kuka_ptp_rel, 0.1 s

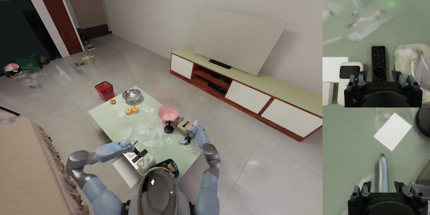R joints 16 68 -86 26 39 2 -55, 671 -257 32, 14 25 -96, 99 -8 12, 53. L joints -29 -38 90 -92 -85 38 2, 516 212 88, 25 -24 -94, -69 -72 0, 56. Camera -74 -6 1340, 69 1 -72, 2 -100 1

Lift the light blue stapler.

R: PTP_REL {A1 -0.26, A2 0.16, A3 0.08, A4 -0.24, A5 0.14, A6 -0.33, A7 0.10}
R: GRIP(13.2)
L: PTP_REL {A1 -0.53, A2 0.11, A3 0.00, A4 -0.22, A5 -0.14, A6 0.18, A7 0.10}
L: GRIP(56.8)
